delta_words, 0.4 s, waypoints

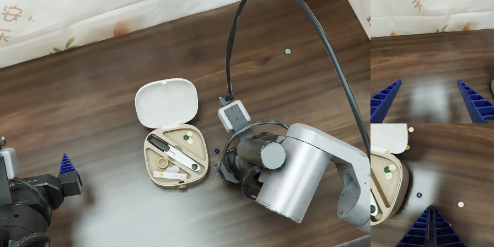R 98 856 261, -22 89 41, 88 0 48, 10. L -260 766 217, -13 57 81, 99 -2 17, 103. Camera 881, 0 94 35, 100 0 0

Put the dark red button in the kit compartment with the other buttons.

R left 5 up 6 away 3 tipaway 0 close 10
